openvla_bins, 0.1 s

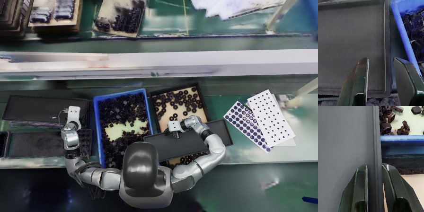R 39 142 1041, -78 39 49, -22 -90 37, 13. L -409 51 1019, -5 -40 92, 99 12 11, 25. Camera 1110, 0 -35 -94

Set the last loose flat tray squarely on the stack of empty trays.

128 128 128 128 128 128 0 126 135 124 130 133 126 81
